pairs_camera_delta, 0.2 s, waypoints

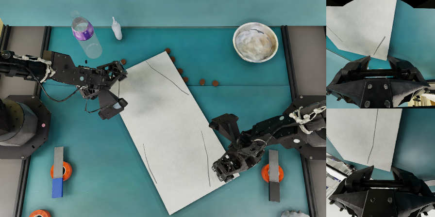R 197 189 739, -15 60 78, 85 -33 41, 61. L -169 -92 829, 16 -6 99, -84 51 17, 61. Camera 792, -1 -29 -96

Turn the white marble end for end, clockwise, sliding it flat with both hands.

R: position x=-18 y=+12 z=-10 rotation rx=-1.0 ry=-0.6 rz=+2.7 | L: position x=+18 y=-13 z=-2 rotation rx=+0.7 ry=+1.5 rz=+1.6
